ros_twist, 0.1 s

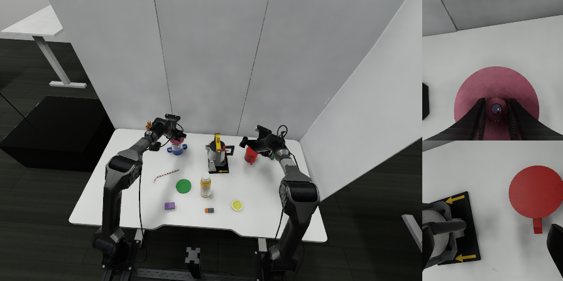R 490 -222 166, 48 28 -83, -6 -93 -36, 100. L 540 175 145, 47 -9 -88, -14 -99 2, 19. Camera -116 -43 938, 63 3 -77, 8 -100 3

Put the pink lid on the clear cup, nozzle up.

right_twist: {linear: {x: 0.043, y: -0.079, z: -0.097}, angular: {x: -0.81, y: -0.17, z: 0.75}}
right_gripper: {position: 0.100}
left_twist: {linear: {x: -0.003, y: -0.003, z: 0.000}, angular: {x: 0.00, y: 0.00, z: 0.00}}
left_gripper: {position: 0.002}
